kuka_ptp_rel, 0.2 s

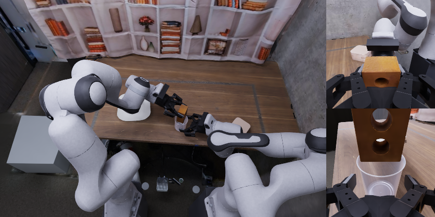R joints 103 -76 -130 -159 -39 195 -122, 401 -41 61, 34 85 -41, 93 -37 0, 85. L joints 49 28 -59 -134 -55 117 96, 406 -28 185, -32 -90 -31, -94 34 -1, 51. Camera -169 48 1094, 54 3 -84, 7 -100 1

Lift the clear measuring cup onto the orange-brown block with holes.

R: PTP_REL {A1 1.58, A2 -0.32, A3 -0.22, A4 0.64, A5 0.37, A6 0.98, A7 0.05}
L: PTP_REL {A1 0.01, A2 -0.01, A3 -0.04, A4 -0.03, A5 -0.02, A6 0.08, A7 0.00}
L: GRIP(11.3)
